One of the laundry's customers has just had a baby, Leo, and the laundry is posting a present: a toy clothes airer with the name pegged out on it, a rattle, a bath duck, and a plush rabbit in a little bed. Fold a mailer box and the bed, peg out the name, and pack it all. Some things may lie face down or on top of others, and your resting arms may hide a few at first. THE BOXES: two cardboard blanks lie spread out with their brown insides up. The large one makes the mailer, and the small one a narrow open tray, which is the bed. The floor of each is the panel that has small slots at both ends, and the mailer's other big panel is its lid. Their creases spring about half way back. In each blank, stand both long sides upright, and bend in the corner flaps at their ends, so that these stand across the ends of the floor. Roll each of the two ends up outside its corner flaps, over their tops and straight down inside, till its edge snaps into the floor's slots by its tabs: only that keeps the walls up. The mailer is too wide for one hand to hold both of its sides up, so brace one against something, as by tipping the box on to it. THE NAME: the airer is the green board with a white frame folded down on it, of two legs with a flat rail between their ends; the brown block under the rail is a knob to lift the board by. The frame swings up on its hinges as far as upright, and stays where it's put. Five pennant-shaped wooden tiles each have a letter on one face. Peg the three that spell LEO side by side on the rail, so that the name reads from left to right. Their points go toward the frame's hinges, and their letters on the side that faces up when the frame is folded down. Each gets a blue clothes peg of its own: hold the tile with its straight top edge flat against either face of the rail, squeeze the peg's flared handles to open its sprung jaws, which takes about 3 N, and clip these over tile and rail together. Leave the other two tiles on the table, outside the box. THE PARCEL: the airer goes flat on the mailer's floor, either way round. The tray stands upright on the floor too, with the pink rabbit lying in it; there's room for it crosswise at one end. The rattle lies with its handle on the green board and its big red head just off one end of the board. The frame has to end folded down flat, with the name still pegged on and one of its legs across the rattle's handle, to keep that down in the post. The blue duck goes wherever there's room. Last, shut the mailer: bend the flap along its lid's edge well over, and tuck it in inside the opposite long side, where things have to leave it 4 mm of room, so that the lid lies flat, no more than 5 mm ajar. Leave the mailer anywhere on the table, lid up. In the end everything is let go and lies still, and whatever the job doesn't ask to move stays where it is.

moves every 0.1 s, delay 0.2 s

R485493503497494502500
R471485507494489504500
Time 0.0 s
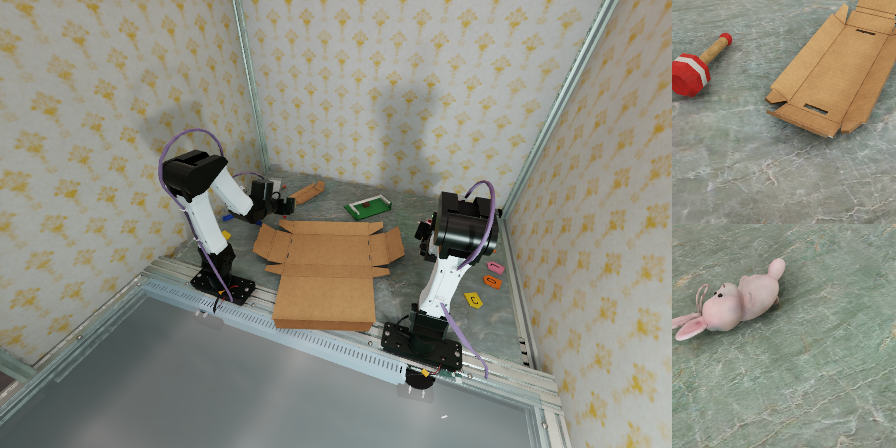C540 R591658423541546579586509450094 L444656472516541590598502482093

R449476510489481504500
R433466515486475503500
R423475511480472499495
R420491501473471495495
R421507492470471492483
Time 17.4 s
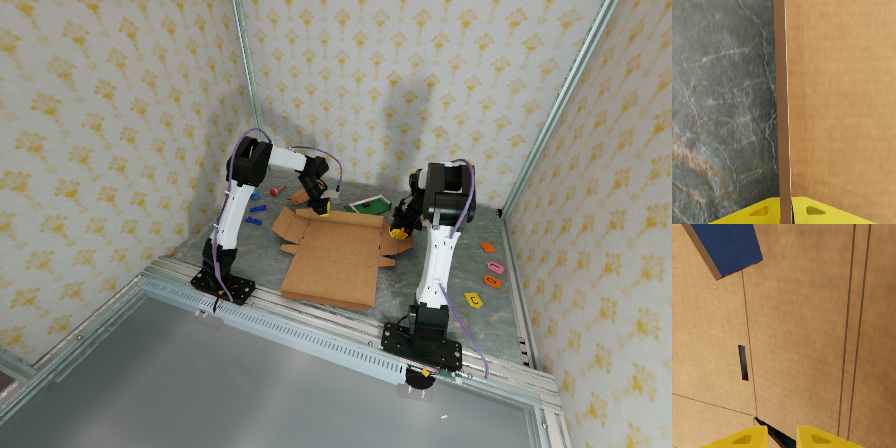C540 R552663426464593506591536479010 L492671465541591491480499402002

R500496470518503511514
R499496471520503512513
R498497477519502511507
R496505487516500509500
R494514495513498507500
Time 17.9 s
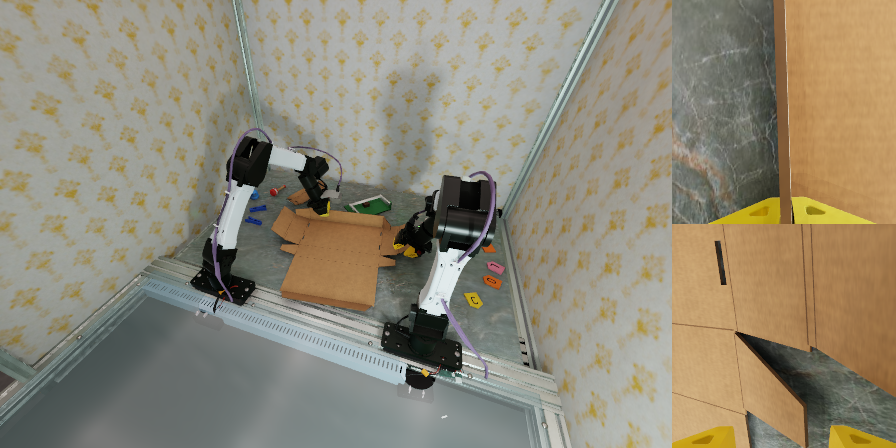C540 R554663408455587523584549476034 L492671465541591491480499402002

R490523502510497506500
R488526507508497505500
R483517513507497504500
R478511514505498503500
R476496512503499498500
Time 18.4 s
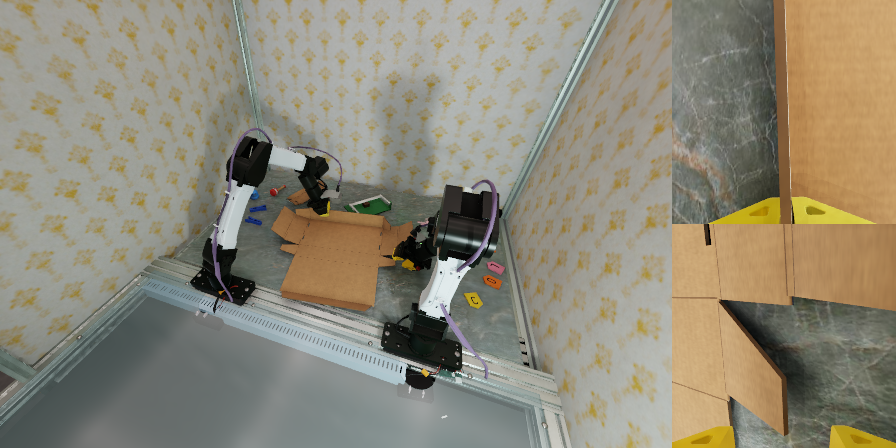C540 R552670401449579534579558480035 L492671465541591491480499402002

R479487510500500493500
R484481509499502487500
R487478509498503483500
R486482510496504480500
R485487509494505477500
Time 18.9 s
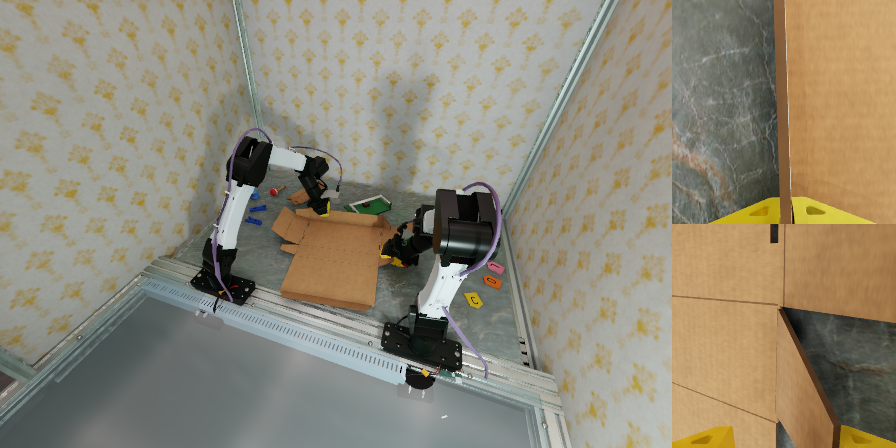C540 R542667404453582533583554486035 L492671465541591491480499402002

R492484505495505482500
R500478502497505487500
R503483498501500489500
R499488495506494487500
R493496492508488486500
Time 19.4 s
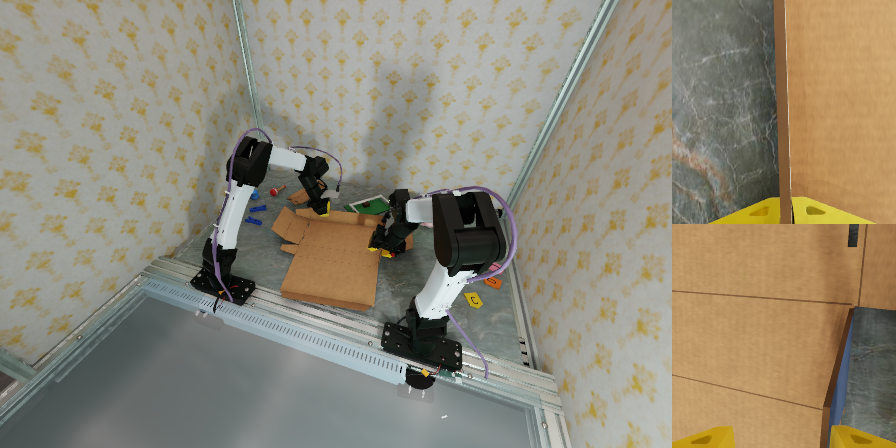C540 R534662405467590530591538486035 L492671465541591491480499402002

R491503490509485484500
R492509489510483483500
R492509493512483483500
R493505499514483484505
R494501503514485486505
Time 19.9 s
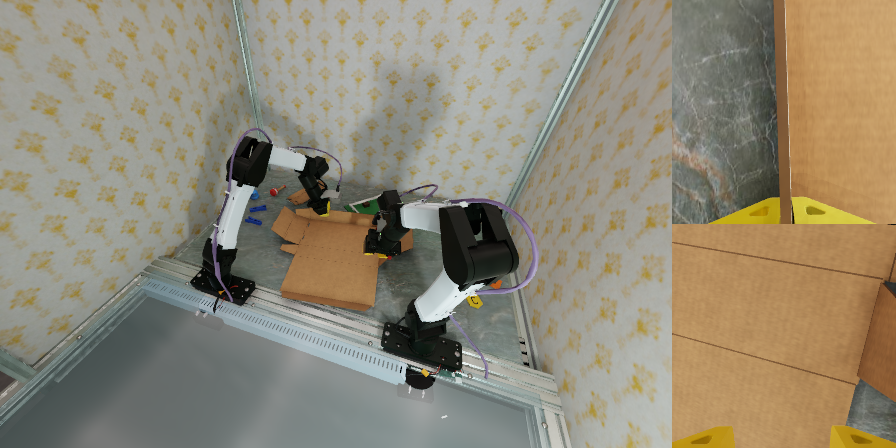C540 R529660399475591532597526504035 L492671465541591491480499402002

R495500505513488487500
R498499507511492490500
R499500507510493491500
R499500507510493492500
R497500505510492492500
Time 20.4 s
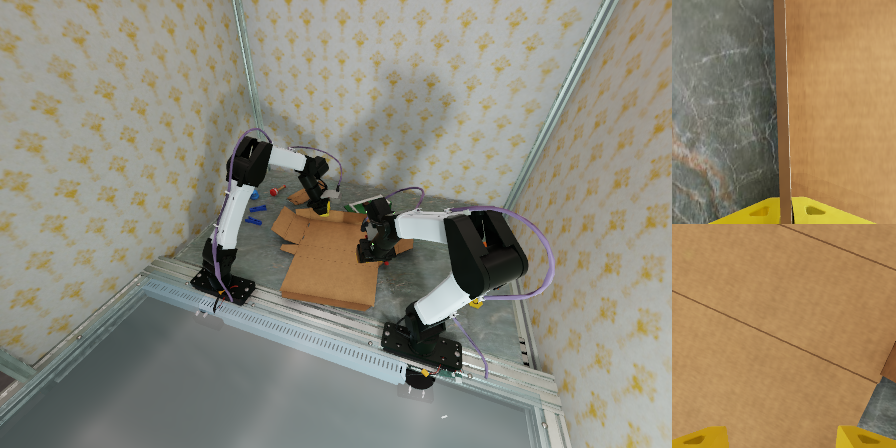C540 R526661396479590537597513522039 L492671465541591491480499402002

R496499505510492491500
R496499506510493492500
R499498508508496494500
R501498509507498495500
R502497509506499496500
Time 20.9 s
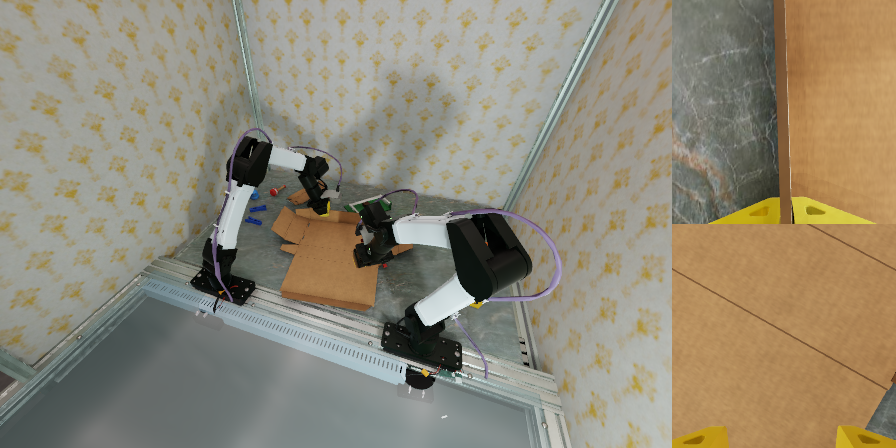C540 R524662395481589540595506531039 L492671465541591491480499402002

R502497509506499497500
R501497508505499497500
R501497508505499497500
R501498507504499497500
R501499505503500498500
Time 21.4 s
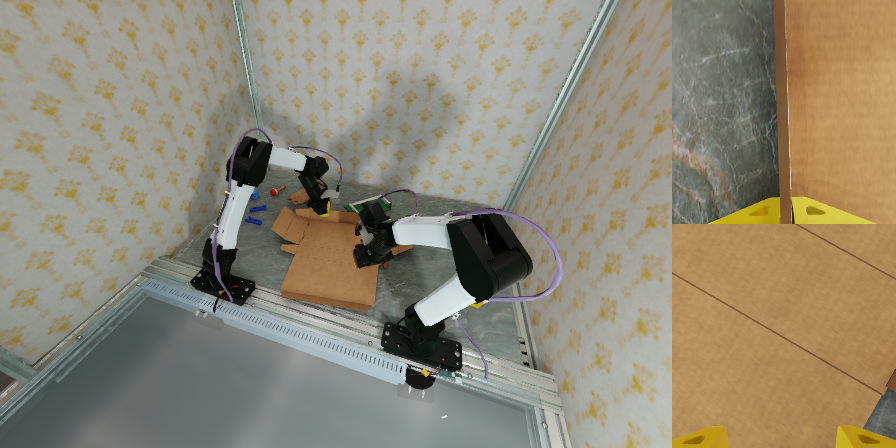C540 R524662395482589543595503533039 L492671465541591491480499402002

R500500503
hold
hold
R500502499
R500502499
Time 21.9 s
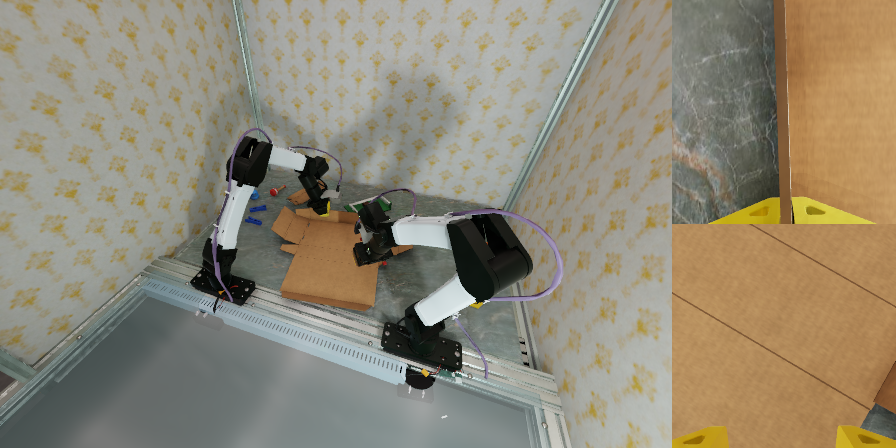C540 R524661397484587546594500533039 L492671465541591491480499402002

R500502499
R500502499
R500502499
R500502499
R500502499
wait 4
R499511499
R498521498
R497530498
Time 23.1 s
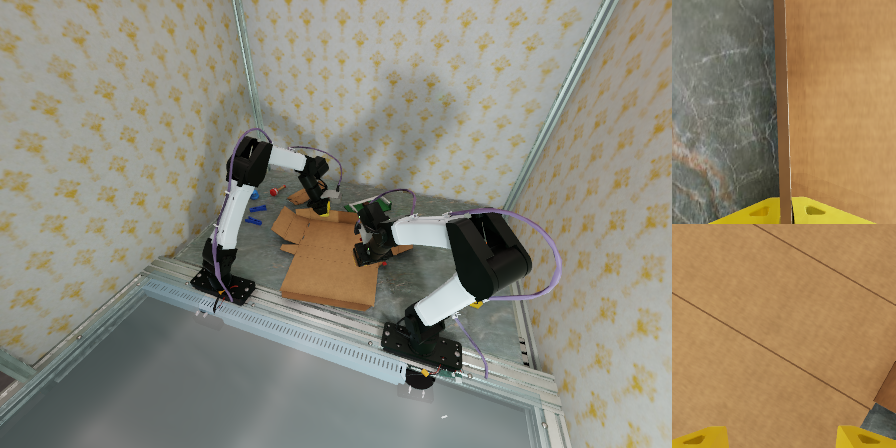C540 R524662397484588546594500533039 L492671465541591491480499402002

R496529501
R495515506504501503500
R495503509505501503500
R496500510505501503500
R497506508504501502500
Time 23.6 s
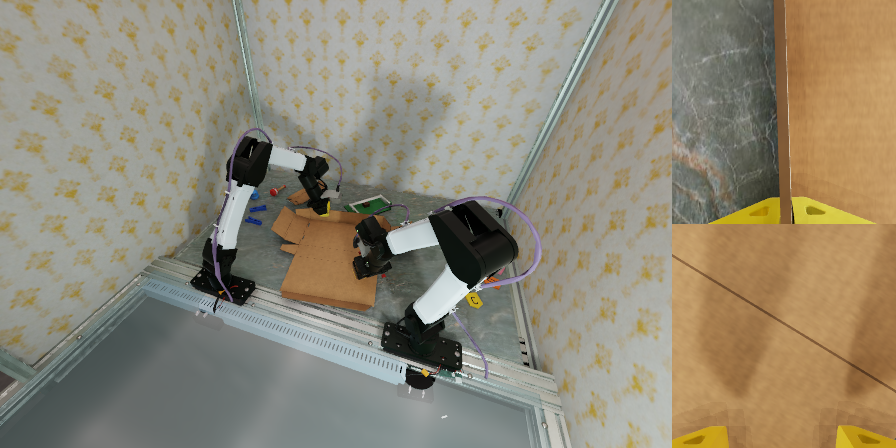C540 R524674394486590541594499534039 L492671465541591491480499402002

R498513505502501502500
R499515503
R499508504502501502500 L498490496508500499498
R500506502 L498478494515500497498
R502506498 L497469492521500496498
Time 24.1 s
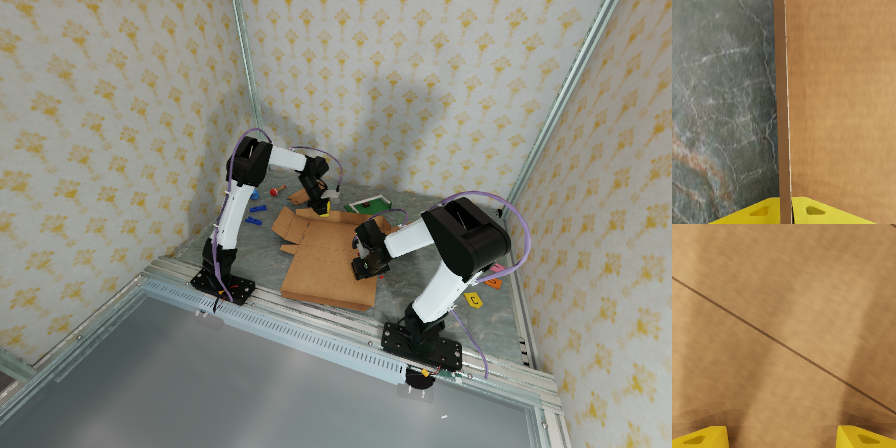C540 R523676397484588545594500534039 L492671465541591492480500402002

R503506497 L501459493525501495498
R503506496 L506452492529502494498
R503506496 L507450491531503493498
R503507495 L505453488530503493498
R503507495 L505456485529503494498
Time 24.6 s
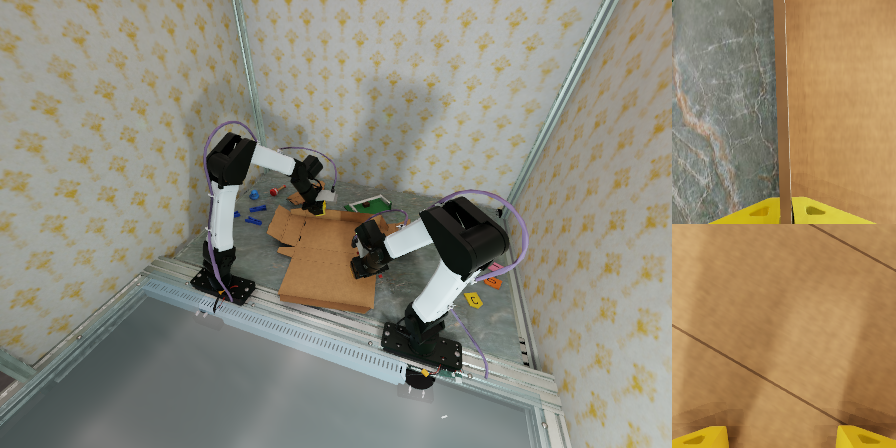C540 R522676398483586547594500534039 L488664460544588514483524404002

R503506495 L504459483529503494498
R503506495 L504460480529503494498
R503506494497501499500 L503464477528503494498
R502506494497501499500 L503465476528503495498
R503506494497501499500 L503468474528503495498
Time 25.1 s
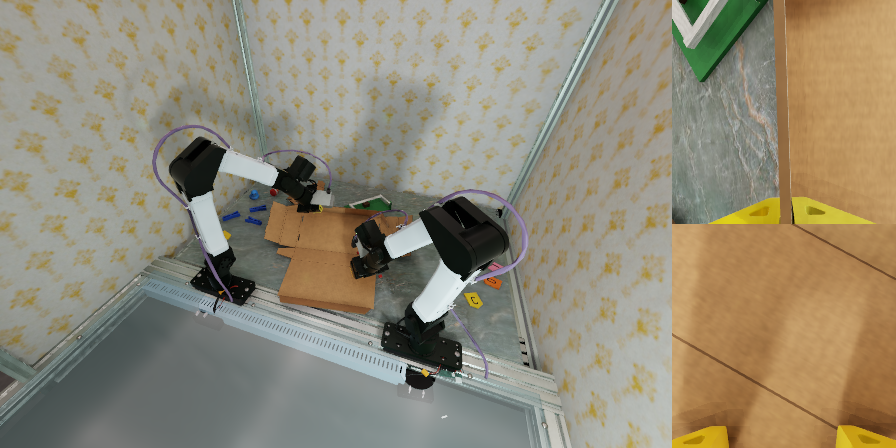C540 R522676398483586548594500534039 L487653453549577540485553416002

R504506495497501499500 L503470472528504495498
R503506494497501499500 L502473470528504495498
R503506494497500499500 L502476469528504495498
R503506494497500499500 L501479467528504495498
R503506494497500499500 L501482466527504495498
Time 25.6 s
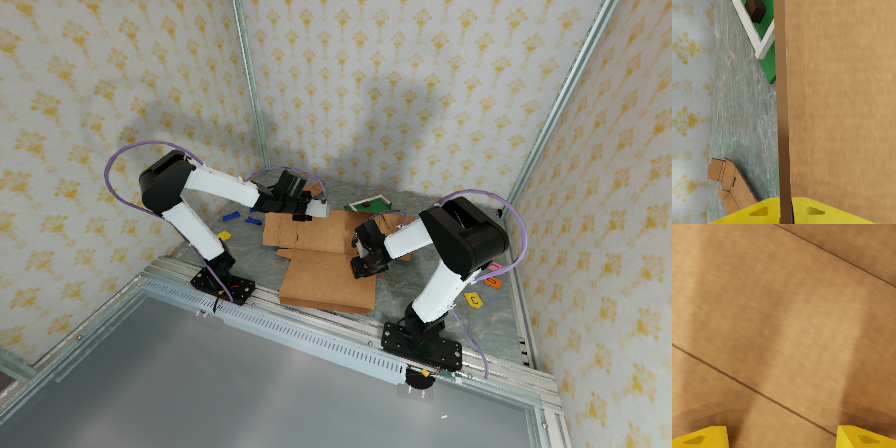C540 R522676398483586548594500534039 L485643441553553566490581442002

R502506494497500499500 L500486467524504496498
R502506494497500499500 L501490471521504496498
R502506494497500499500 L501492475517504497498
R503506494497500499500 L503494483511504499498
R503506494497500499500 L503496486509503499498
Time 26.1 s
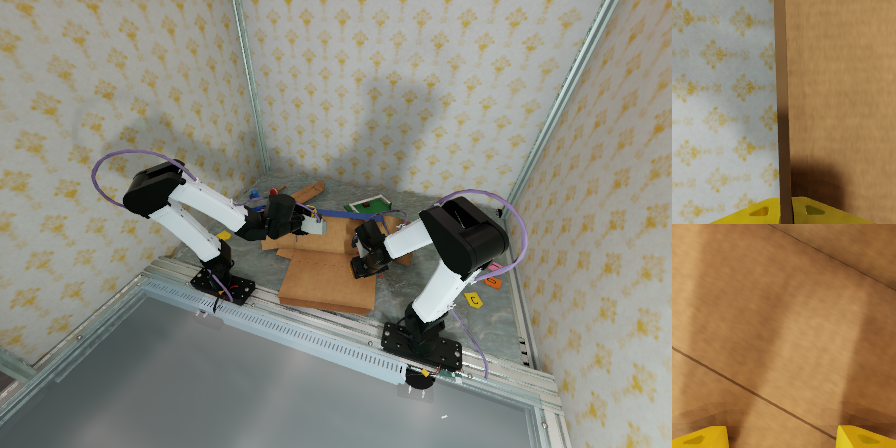C540 R522676398483586548594500534039 L483639430555528579495595470002

R503506494497500499500 L503498487509503499498
R502506493497500499500 L503498486509503499498
R502506493497500499500 L503498487508503499498
R502506493497500499500 L503499487507503500498
R503506494497500499500 L503499487507503500498
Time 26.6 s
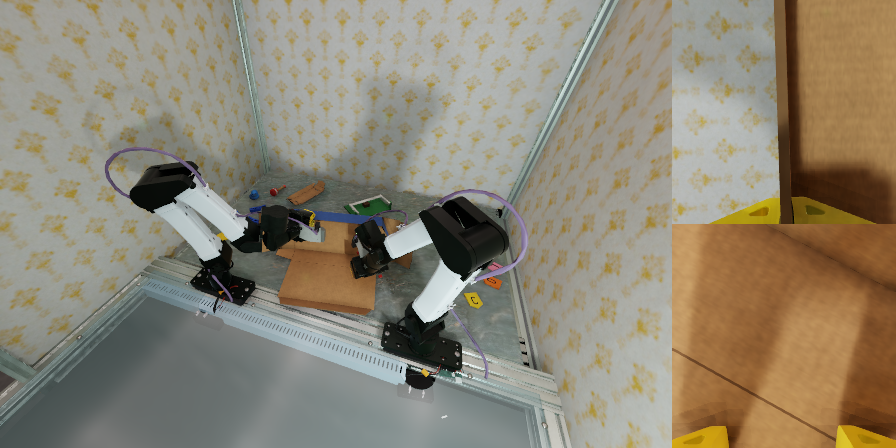C540 R522676398483586548594500534039 L482639425557514581497599485002

R503506494497500499500 L503500487507503500498
R503506494497500499500 L503500490505503500498
R503506494497500499500 L504500493503503500498
R502506494497500499500 L504500495501503501498
R502506493497500499500 L505500496500503501498
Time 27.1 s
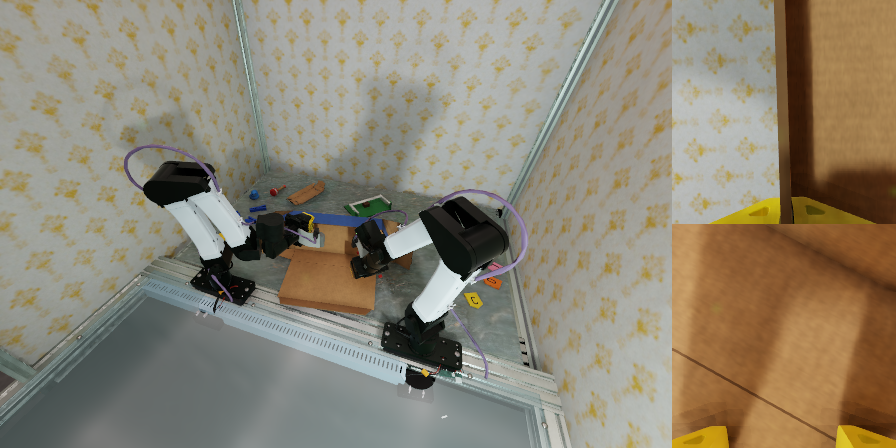C540 R522676398483586548594500534039 L482639422557507582498600493002

R502506493497500499500 L505500496500503501498
R503506494497500499500 L505500496500504501498
R503506494497500499500 L504500496500503501498
R503506494497500499500 L504500496500503501498
R503506494497500499500 L504500496500503501498
R502506494497500499500 L504500496500503501498
R502506493497500499500 L504500497500503501498
R502506493497500499500 L504500497
R503506494497500499500 L504501498
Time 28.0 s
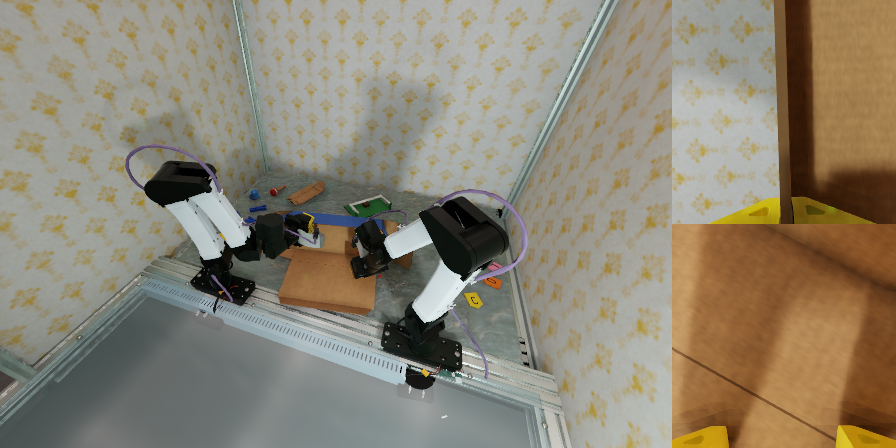C540 R522676398483586548594500534039 L481638421557506582499600493002

R503506494497500499500 L504501498
R503506494497500499500 L504501498
R503506493497500499500 L504501498
R503506493497500499500 L504501498
R502506493497500499500 L503501498
R502506493497500499500 L503501498
R503506493497500499500 L503501498
R504506494497500499500 L503501498
R503506494497500499500 L503501498
R502506493497500499500 L503500498
R502499489497500499500 L503501498
R502491486497500499500 L503500498
R502488472496500499500
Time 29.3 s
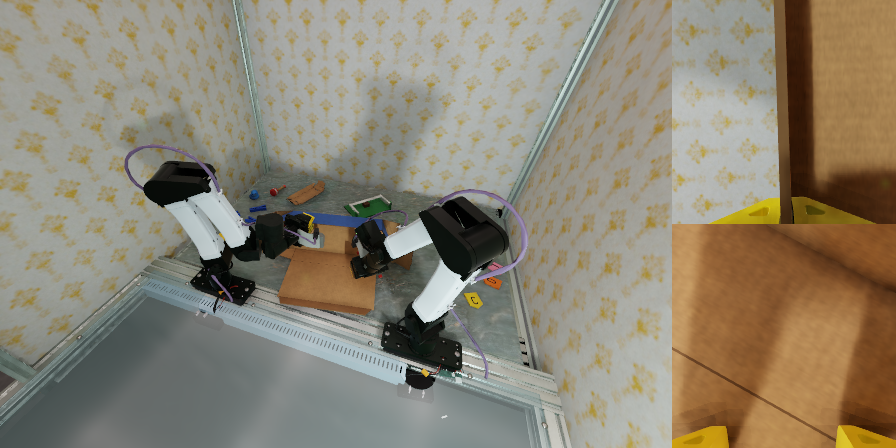C540 R522676398483586548594500534039 L482638421558507581498600493002

R500485461
R507480463502499501500 L496500504500497500498
R517477471505500502500 L496500504500496500498
R530474486509499503500 L496500504500496500498
R536473496512496504500 L496500504500496500498
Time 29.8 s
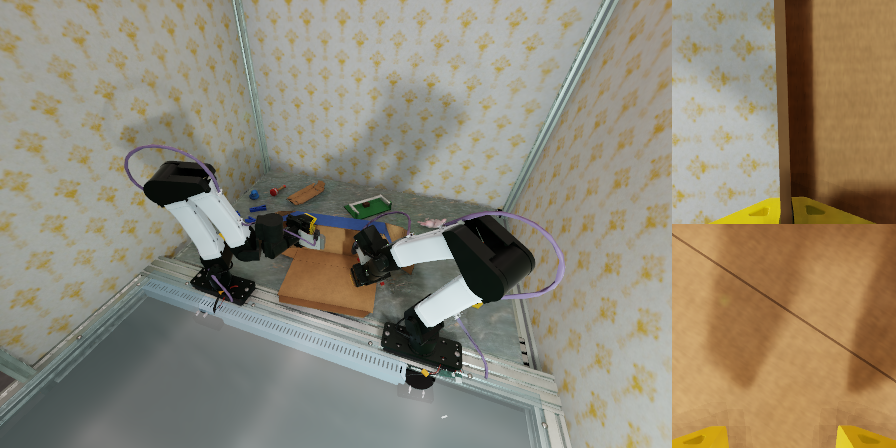C540 R522674388481587545593502537039 L483638420561507579498600493002

R535476500512493504500 L496500504500496500498
R529477498512487505500 L496500504500496500498
R523476497512483505500 L496500504500497500498
R519476497513481505500 L496500503500497500498
R504480496511480504500 L497500503
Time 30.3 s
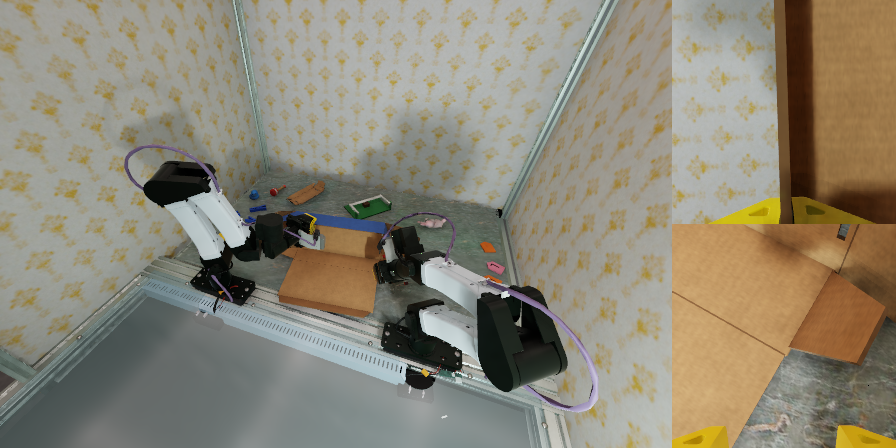C540 R540664387479577560595502530039 L484638420561507579498600493002

R497480496511480504471 L497500503
R495478499511481504471 L497500503
R501476501512485504486 L497500503
R500475503512486504500 L497500502
R498473504512486503500 L497500502
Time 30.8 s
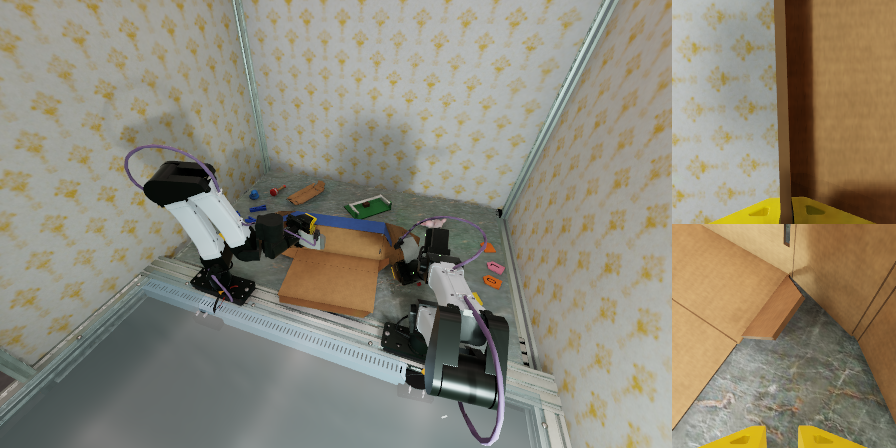C540 R549662386471572563592505538011 L484638420561507579498600493002

R497471506513487502500 L497500502
R498470508513489502500 L497500502
R499471508513490501500 L497500502
R501471507512491501500 L498500502
R500472507511492501500 L498500502
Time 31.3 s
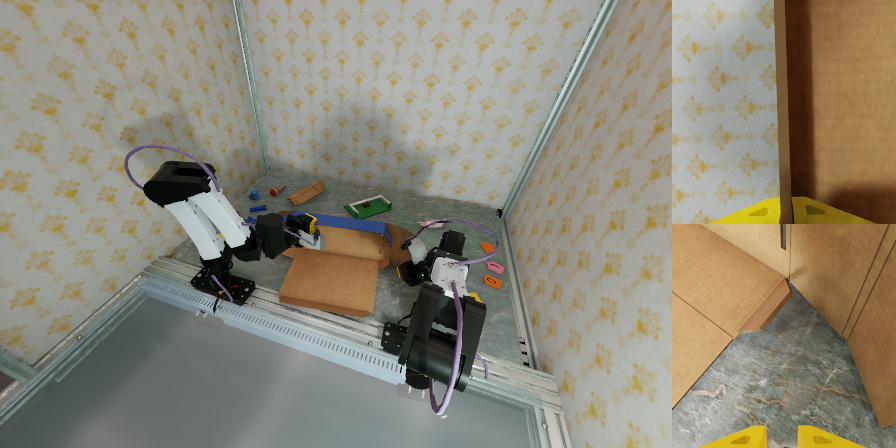C540 R551660385464567564590507544011 L484638420561507579498600493002

R498474507510492501500 L498500502
R495476506509493500500 L498500501
R495477506509494500500
R496477506509495500500
R496478506508495500500
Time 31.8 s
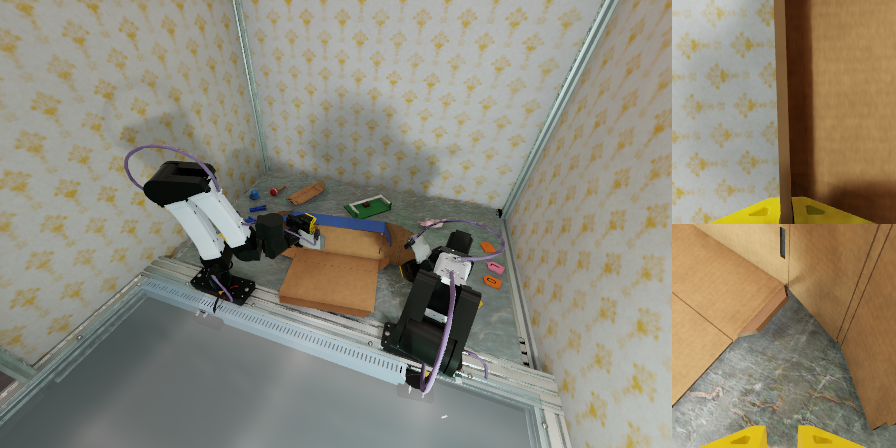C540 R552659385461565565588507547011 L483638420560507579498600493002

R497481505507496500500
R498487503505497500500
R499494500
hold
hold
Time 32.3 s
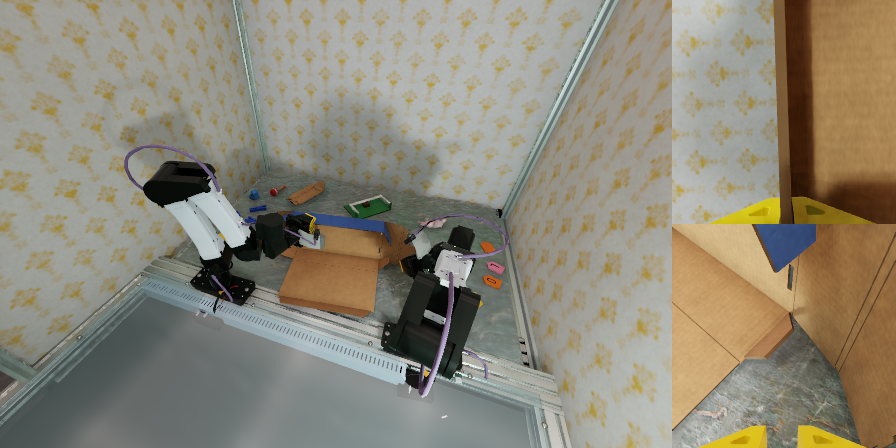C540 R551654387458560567586504551011 L483638420560507580498600493002

hold
hold
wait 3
R515501498499496500500 L500500499
R530502495499491500500 L499500497
R535503493498487501500 L499500496
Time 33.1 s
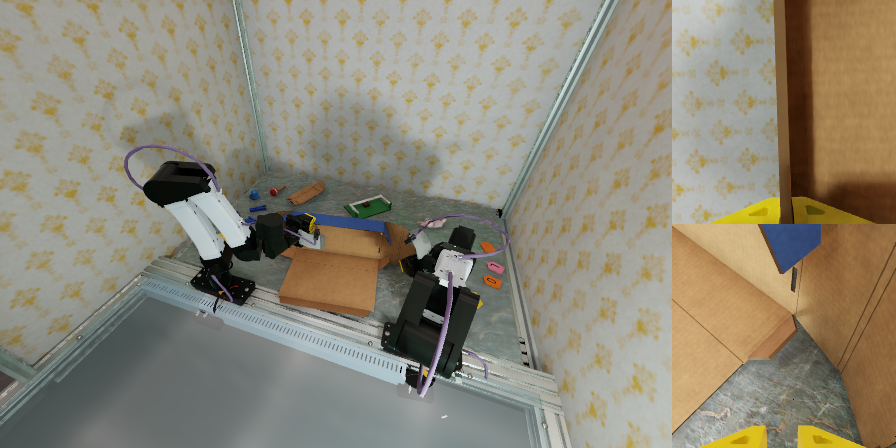C540 R551653387457560567586504551011 L483638420560507580498600493002

R529506493499478502500 L499500495
R522504494501473502500 L499500494499501501498
R510501495503477502500 L500501495
R499502506502479503500 L500501494
R488502517500479504500 L502501493
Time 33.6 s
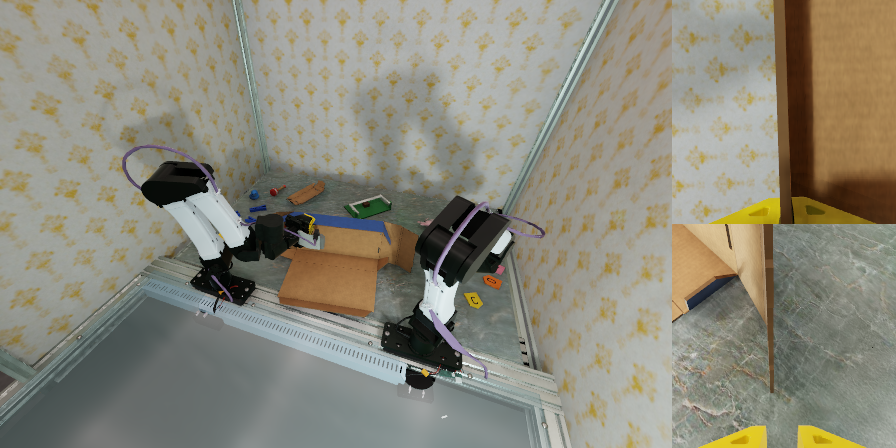C540 R570654388451562561580505560011 L482638419559507581498600493002

R489503518498484506500 L502500493
R486505522497486506500 L502500495
R482505523496488507500 L502500496
R474505520496491507500 L503501496
R470505511495495507500 L503501496
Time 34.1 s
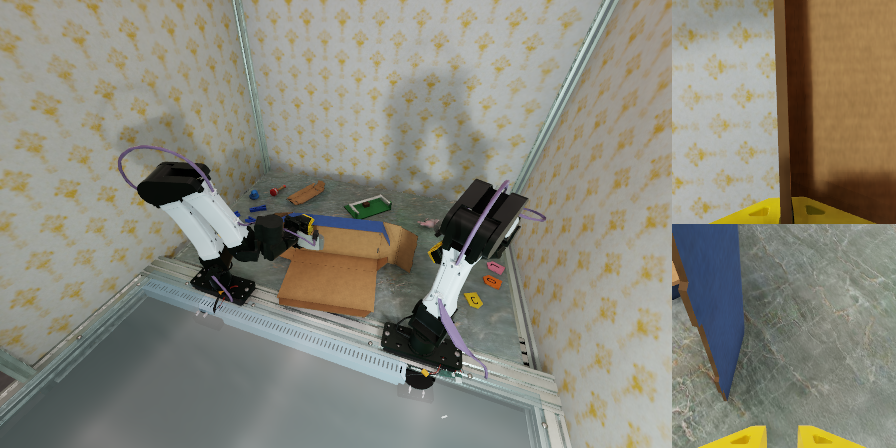C540 R574654396440561551565499576011 L482638418558508581498600492002

R470505497494500507500 L503500496
R472505489495502506500 L503501497
R474504483495502505500 L503501497
R476503483496502504500 L503501497
R477503484496501505500 L503501497
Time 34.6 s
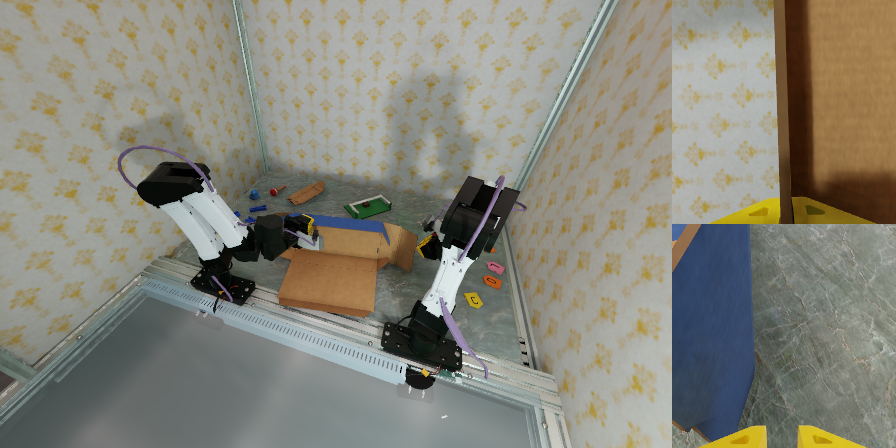C540 R565654401434561545557501582011 L482638418558508581498600492002

R475505483496501505500 L503501497
R479505491496501505500 L502501498
R483506498496501505500 L502501498
R475505500496501505539 L502501498
R464505497496501505539 L502501498
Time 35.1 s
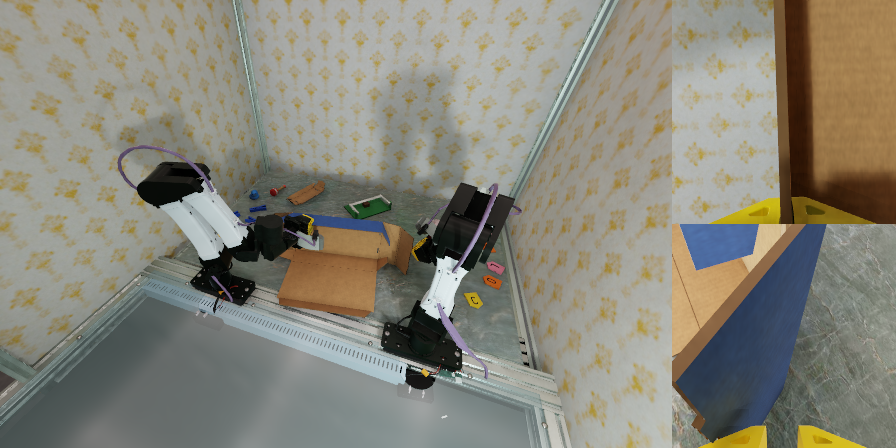C540 R560653398435561545557500582011 L481638418558508581498600492002

R456505495496501505534 L502501498
R460504496496502505515 L502501498
R471505499496504504507 L502500498
R477507502495504504500 L502501499
R481508503496504503500 L502501499
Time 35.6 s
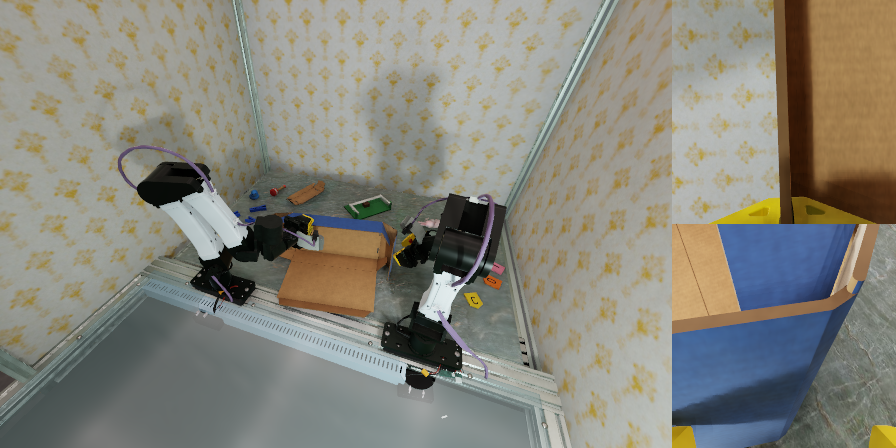C540 R549653398433560543555501584063 L481638418558508581498600492002

R483509502496504502500 L502501499
R486509501496504501500 L502500499
R490509500496503501500 L502501499
R492509500497507501491 L502501499
R492510500499510502491
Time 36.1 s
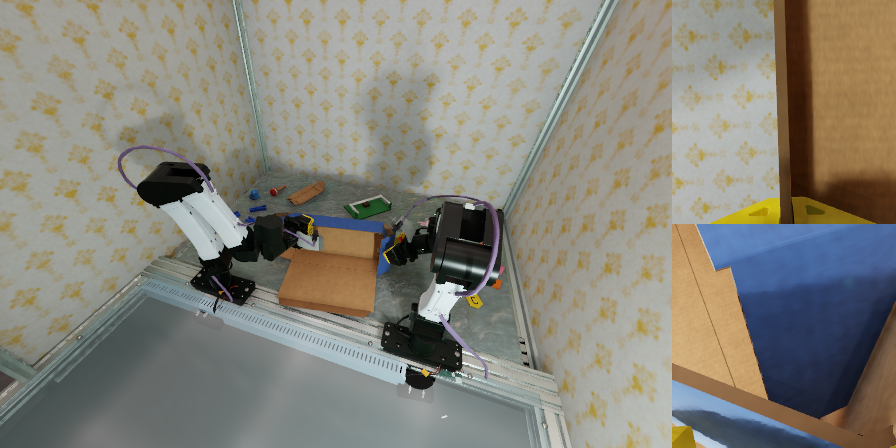C540 R541652400431558543556504583063 L482638418558508581498600492002

R491509500500513502495
R492508503500514502500
R494508503499510501500
R496508503499507501500
R498508502499505501500
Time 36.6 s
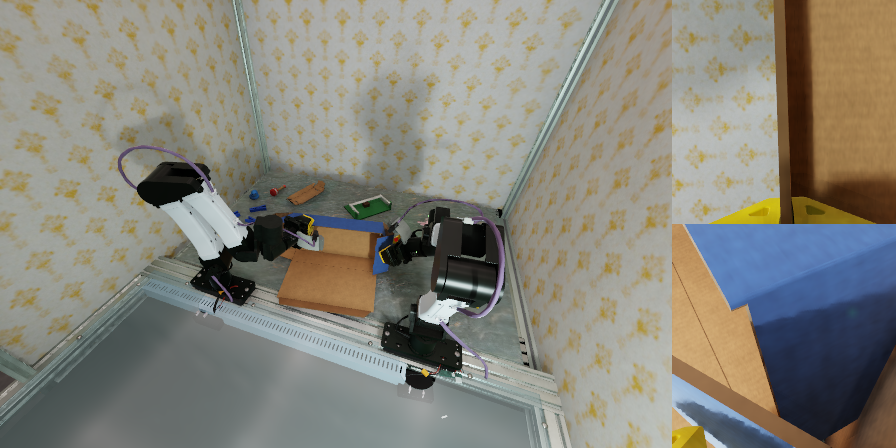C540 R538653399435556551564505577055 L482638418559508581498600492002

R499508502500504500500
R500508501500503499500
R500507501
R501506501
R501505500
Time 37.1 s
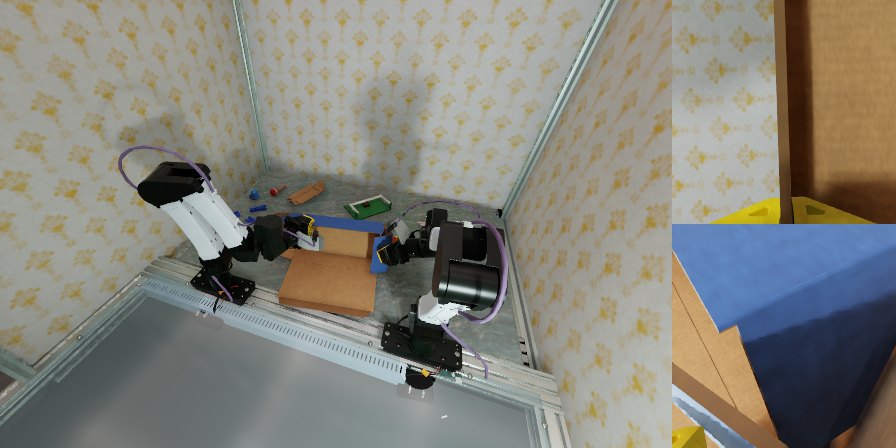C540 R537653400435555553566507574055 L482638418559508580498600492002

R501504500
R502503500
R502502500
hold
hold
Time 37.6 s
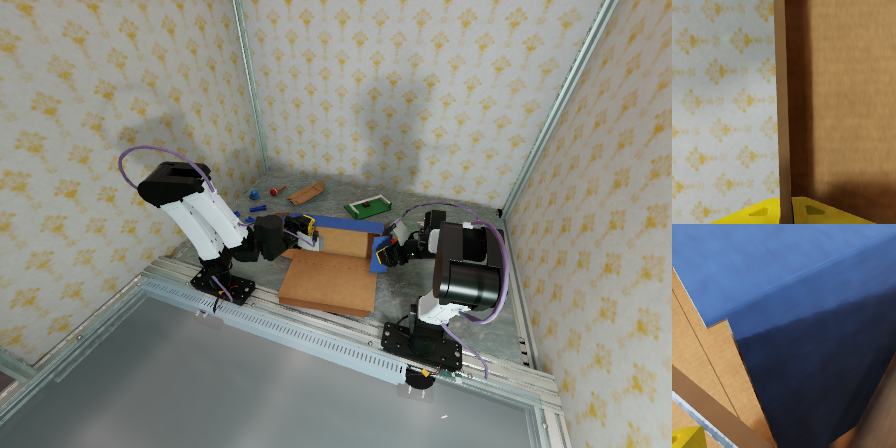C540 R537654400436556553567506574055 L482638418559508580498600492002

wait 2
R499501501501506500500
R496501501502511501500
R494499503503516502500
R493494506504518504500
R493494508503519505500
R493494508503519505500
R494494509504520505500
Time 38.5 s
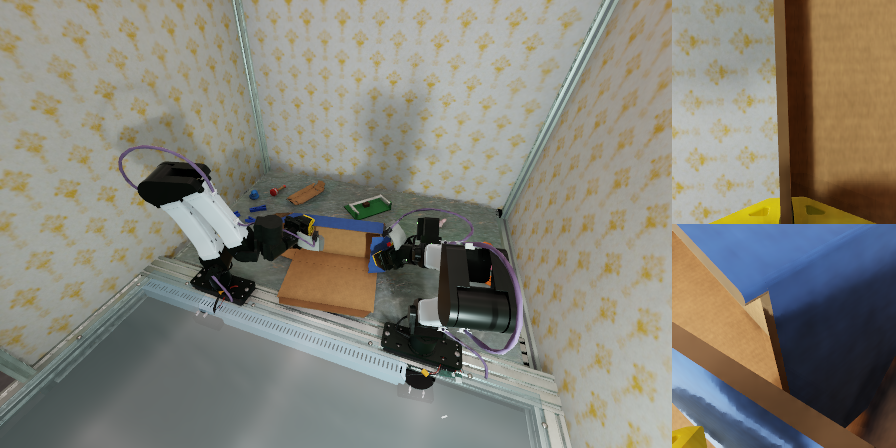C540 R536656399447556564578502563055 L482638418559508580498600492002

R495494509504520506500
R498493510505520505500
R500493510505520505500
R502493510506520505491
R502492510507520504491
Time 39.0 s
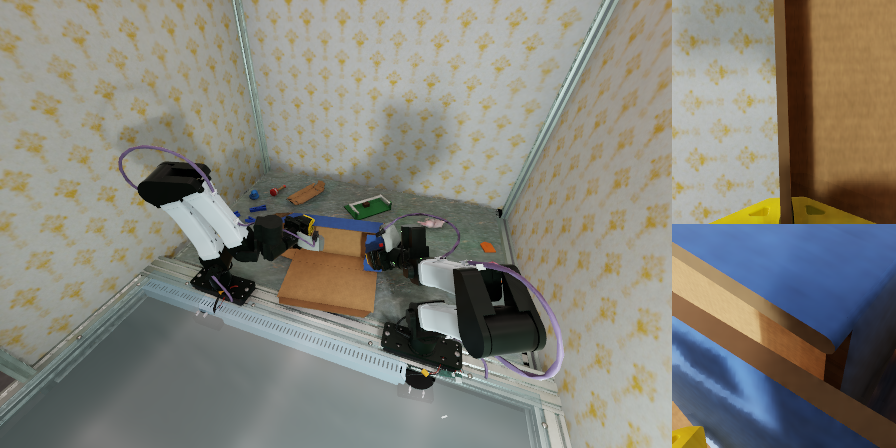C540 R533657401462553576590501544055 L482638418559507580498600492002

R503491509507520504495
R503491509507519504500
R504491510508519504492
R504491510508519504492
R504490510509520503500
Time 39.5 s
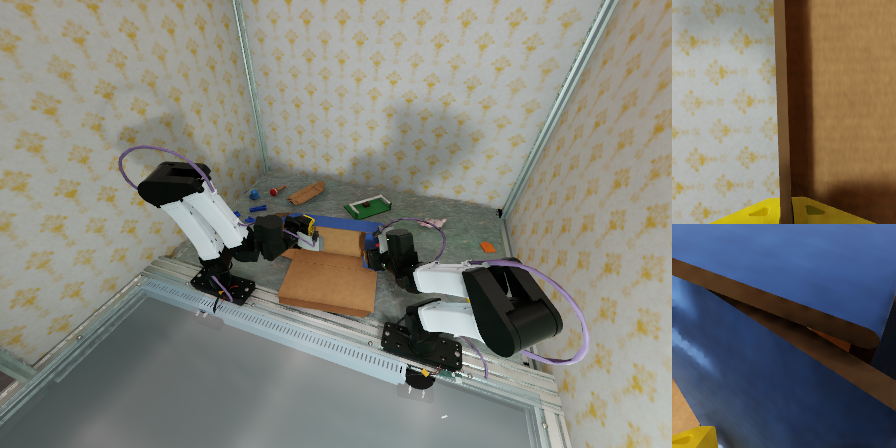C540 R533657402479549585597499524046 L482638418559507580498600492002

R504490509509520503500
R505490509509521503492
R506489509509522503492
R507488509511522502500
R507488509512523502500
